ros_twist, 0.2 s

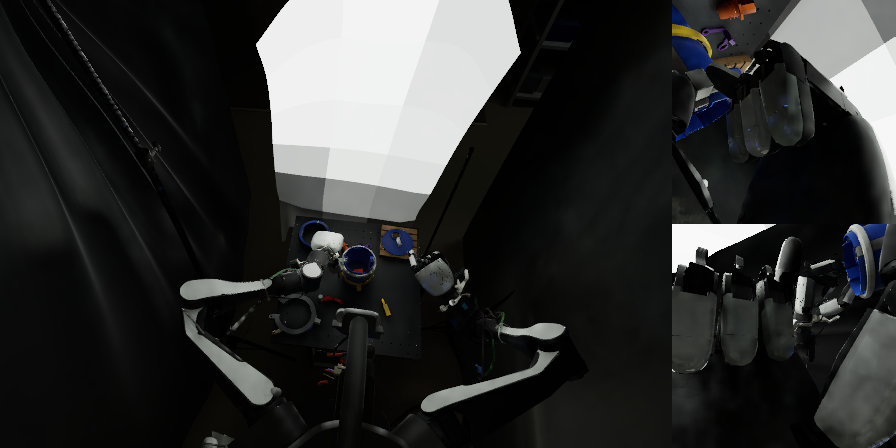R 462 -191 168, 48 53 -70, -31 -65 -70, 65, tips 36 117 70, 40 28 78, 22 74 4, 36 74 -10, 49 73 -28. L 469 64 103, 7 -50 -86, 99 13 0, 12, tips 25 -89 81, 24 -50 83, 23 -73 23, 40 -70 12, 57 -68 2. Camera -108 38 1168, 56 4 -83, 11 -99 3

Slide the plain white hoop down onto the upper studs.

right_twist: {linear: {x: 0.000, y: 0.000, z: 0.000}, angular: {x: 0.00, y: 0.00, z: 0.00}}
right_gripper: {position: 0.070}
right_thumb: {thumb_x: 0.000, thumb_y: 0.000, thumb_z: 0.000}
right_index: {index_x: 0.000, index_y: 0.000, index_z: 0.000}
right_middle: {middle_x: 0.000, middle_y: 0.000, middle_z: 0.000}
right_ring: {ring_x: 0.000, ring_y: 0.000, ring_z: 0.000}
right_little: {little_x: 0.000, little_y: 0.000, little_z: 0.000}
left_twist: {linear: {x: 0.000, y: 0.000, z: -0.032}, angular: {x: 0.00, y: 0.00, z: 0.00}}
left_gripper: {position: 0.000}
left_thumb: {thumb_x: 0.000, thumb_y: 0.000, thumb_z: 0.000}
left_index: {index_x: 0.000, index_y: 0.000, index_z: 0.000}
left_middle: {middle_x: 0.000, middle_y: 0.000, middle_z: 0.000}
left_ring: {ring_x: 0.000, ring_y: 0.000, ring_z: 0.000}
left_little: {little_x: 0.000, little_y: 0.000, little_z: 0.000}
